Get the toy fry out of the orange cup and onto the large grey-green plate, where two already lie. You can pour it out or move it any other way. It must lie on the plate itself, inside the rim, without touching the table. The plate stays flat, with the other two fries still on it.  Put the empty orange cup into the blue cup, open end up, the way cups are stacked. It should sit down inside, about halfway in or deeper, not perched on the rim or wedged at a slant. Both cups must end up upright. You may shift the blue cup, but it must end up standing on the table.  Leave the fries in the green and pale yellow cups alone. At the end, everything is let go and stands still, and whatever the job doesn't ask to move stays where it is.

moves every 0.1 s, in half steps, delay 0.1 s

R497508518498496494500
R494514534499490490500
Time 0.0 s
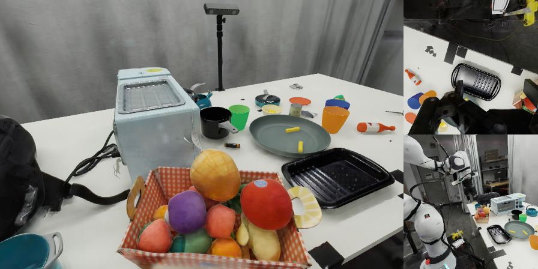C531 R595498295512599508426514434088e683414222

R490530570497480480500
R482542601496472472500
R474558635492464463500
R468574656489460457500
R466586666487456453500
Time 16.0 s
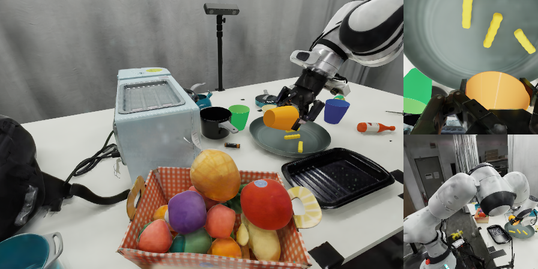C531 R560575384462592487539502408077e661456325

R578420537539496422490
R593428548539496424490
R601438552539498424490
R609450561537498426490
R608458567537498426490
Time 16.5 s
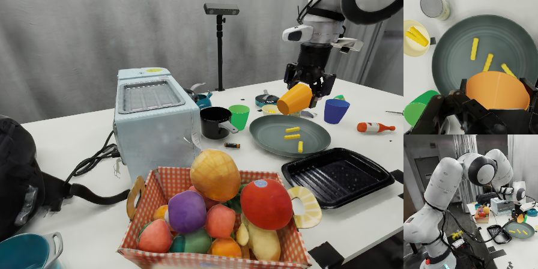C531 R577561391509599509544504410077e646439313

R610466571536496428490
R612472575536496428490
R615478579536496428490
R617482581538496428490
R615490585538496428490
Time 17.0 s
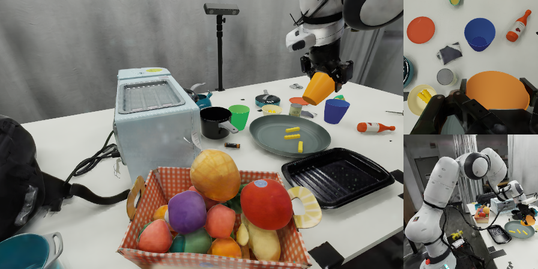C531 R601553404550581530548503412077e637438308

R613500587538496428490
R601510584536496434490
R587516579534494438490
R566518570529494448490
R550518561525494455490
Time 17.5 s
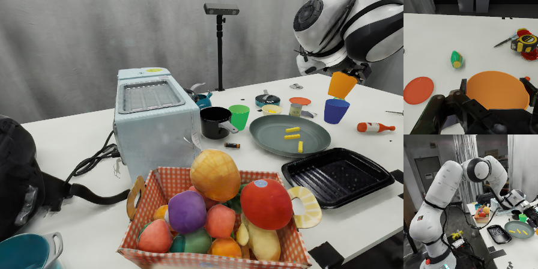C531 R625551416576548544551500414077e631444310

R527514550520496467490
R512512541518496475490
R496510532515496483490
R487510523511496487490
R483510519509496491490
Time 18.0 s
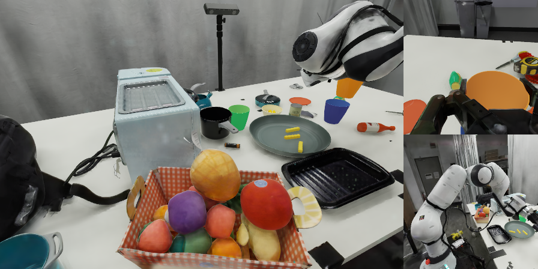C531 R632552420581535548551498414077e628450312

R481510517508496492490
R483512517508496492490
R483512515508496492490
R485514511506498492490
R490514507504498496490
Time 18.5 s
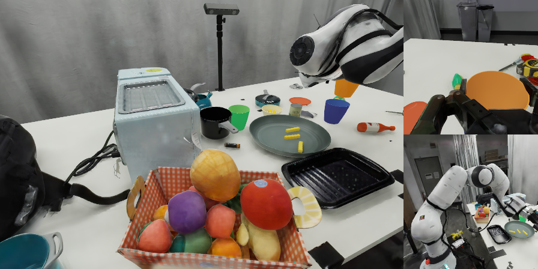C531 R630552422581532550552499415077e627452313

R496508506
R500502504
R504496502
R504494500
R502496498
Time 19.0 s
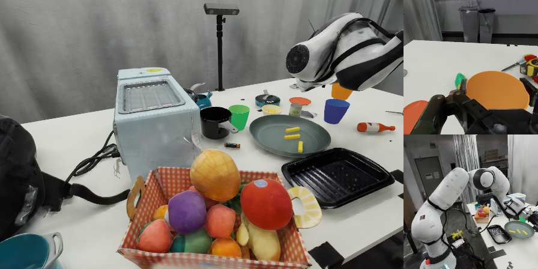C531 R629553423581530551553500415077e625455313

R502498496
R502498496
R502498496
R502498496
R502498496
R502498496
R502498496
R502500496
R500500494
R500502496
